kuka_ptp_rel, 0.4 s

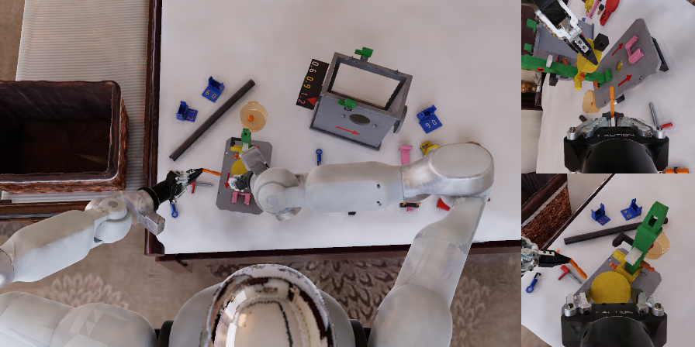R joints 16 61 -77 114 119 -19 58, 430 43 125, 43 27 -86, 53 -85 0, 64. L joints 1 -17 81 -107 14 -3 -11, 439 162 92, 58 -62 -53, -54 20 -82, 6. Camera 51 11 1278, 31 -1 -95, 0 -100 1

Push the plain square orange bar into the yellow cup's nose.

R: GRIP(22.8)
L: PTP_REL {A1 10.71, A2 -2.42, A3 0.55, A4 0.83, A5 9.28, A6 9.93, A7 -22.72}
L: GRIP(0.0)
